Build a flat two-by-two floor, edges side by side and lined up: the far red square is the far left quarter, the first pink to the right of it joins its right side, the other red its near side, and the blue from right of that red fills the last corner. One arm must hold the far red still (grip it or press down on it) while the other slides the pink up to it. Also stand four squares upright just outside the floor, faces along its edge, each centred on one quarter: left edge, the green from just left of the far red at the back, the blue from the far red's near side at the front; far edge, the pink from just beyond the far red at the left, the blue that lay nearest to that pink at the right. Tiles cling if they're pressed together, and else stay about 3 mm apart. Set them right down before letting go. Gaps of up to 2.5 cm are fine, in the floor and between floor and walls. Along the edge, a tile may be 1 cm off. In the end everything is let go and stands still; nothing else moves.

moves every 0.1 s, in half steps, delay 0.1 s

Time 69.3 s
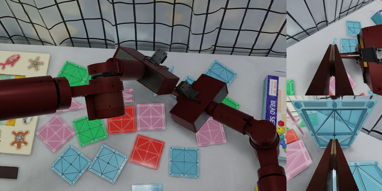C566 R514725358429540558564501577000e571689245 L514711361545580540576490436000e423624300

L500494500
L500494500
L500496500
L500496500
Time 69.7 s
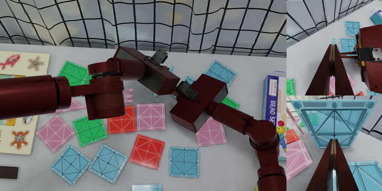C566 R514725358429540558564501577000e571689244 L514710361545580540576490436000e423623301

hold
L500496500
L500496500
L502496500
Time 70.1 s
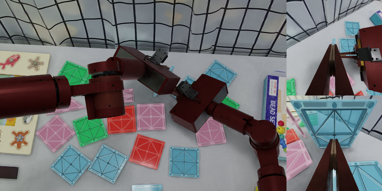C566 R514725358429540558564501577000e571689244 L514709361545580540576490436000e423623301

L500496500500500500526
L500496498500500500526
L502496498500500500510
hold
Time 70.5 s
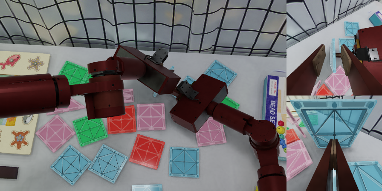C566 R514725358429540558564501577000e571689244 L514708360545580540576489436027e423622301

hold
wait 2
L498510494492498506500
L495520490485494513500
L500524492490494507500
